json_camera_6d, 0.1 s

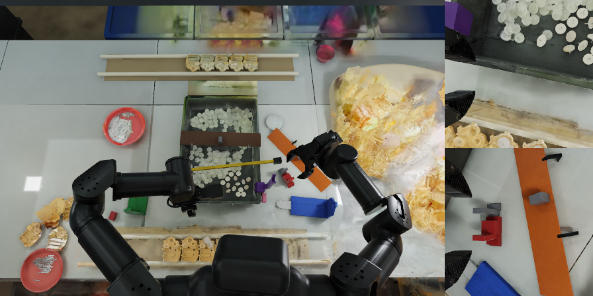R 306 85 1327, -23 45 86, 50 82 -30, 72. L -125 234 1258, -1 35 94, 20 92 -34, 40. Camera 1389, 0 -35 -94
{"right": {"position": [0.306, 0.085, 1.327], "rotation": [0.838, -0.360, 0.411, 0.496, 0.816, -0.296], "gripper": 0.072}, "left": {"position": [-0.125, 0.234, 1.258], "rotation": [0.980, -0.183, 0.075, 0.198, 0.918, -0.342], "gripper": 0.040}}

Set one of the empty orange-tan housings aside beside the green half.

{"right": {"position": [0.305, 0.086, 1.327], "rotation": [0.838, -0.359, 0.410, 0.495, 0.816, -0.297], "gripper": 0.073}, "left": {"position": [-0.137, 0.259, 1.254], "rotation": [0.988, -0.143, 0.059, 0.155, 0.926, -0.344], "gripper": 0.040}}
